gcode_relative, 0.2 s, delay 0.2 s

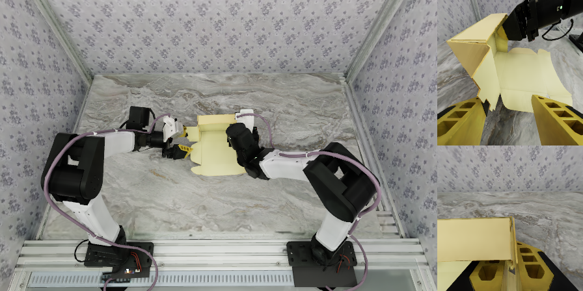R 402 -74 110, 91 3 -41, 3 -100 -1, 5. L 349 106 89, 14 -91 -39, -99 -15 2, 58. Camera -112 -3 855, 50 1 -86, 0 -100 -1

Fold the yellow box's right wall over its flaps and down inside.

T1 G91 G1 X0.0 Y0.0 Z0.0 A0.0 B0.0 C0.0 S0.0
T2 G91 G1 X-0.1 Y-0.4 Z-0.1 A0.0 B0.0 C0.0 S58.4
